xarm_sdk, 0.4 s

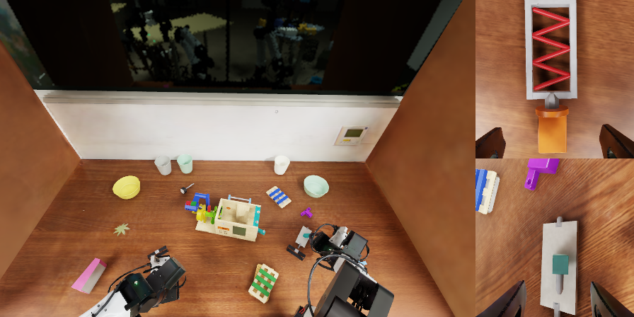R 289 -368 58, 71 16 -69, -43 -68 -60, 40. L 125 186 52, 30 4 -95, 16 -99 1, 63. Camera -57 -32 886, 69 -3 -73, -1 -100 3
right.set_servo_cartesian([288.9, -367.6, 57.8, -138.9, -24.4, -52.3])
right.set_gripper_position(362)
left.set_servo_cartesian([125.0, 186.4, 51.9, 179.5, -17.4, 9.2])
left.set_gripper_position(565)

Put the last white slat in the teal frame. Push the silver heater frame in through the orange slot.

right.set_servo_cartesian([294.6, -367.5, 49.2, -138.8, -22.8, -53.3])
right.set_gripper_position(369)
left.set_servo_cartesian([125.0, 186.4, 51.9, 179.6, -17.5, 9.1])
left.set_gripper_position(566)
